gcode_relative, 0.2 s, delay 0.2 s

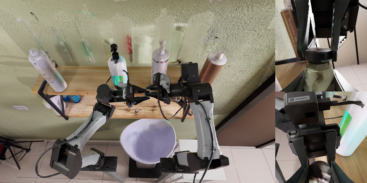R 227 -45 431, 16 92 -35, 98 -11 17, 27. L 236 -37 393, 0 -99 13, -98 -3 -22, 32. Camera -144 -17 990, 55 3 -83, 2 -100 -2

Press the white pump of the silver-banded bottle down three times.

T1 G91 G1 X2.7 Y-1.1 Z-4.8 A-0.8 B0.4 C-0.5 S20.3
T2 G91 G1 X-2.4 Y-0.9 Z4.5 A-0.2 B-0.5 C-0.4 S25.4
